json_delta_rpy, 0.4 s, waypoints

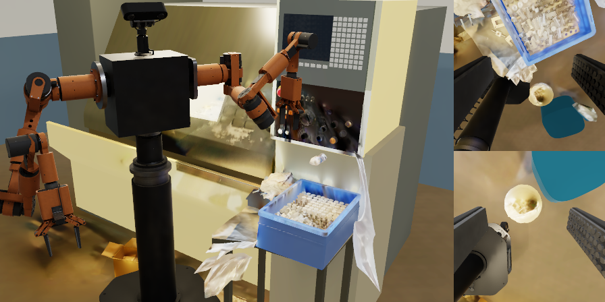R 365 -393 280, 24 3 -97, -1 -100 -4, 72. L 255 470 503, 0 -1 -100, 100 3 0, 72. Base. Camera 1554 -514 992, -82 45 -34, 48 88 0

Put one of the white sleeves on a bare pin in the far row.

{"right": {"position": {"x": -0.2, "y": 0.6, "z": -0.3}, "rotation": {"roll": -0.1, "pitch": -0.2, "yaw": 0.0}}, "left": {"position": {"x": 0.4, "y": 0.2, "z": -0.1}, "rotation": {"roll": 0.0, "pitch": -0.1, "yaw": 0.0}}, "base": {"forward": 12.8, "left": 4.2, "turn_left": -1.4}}
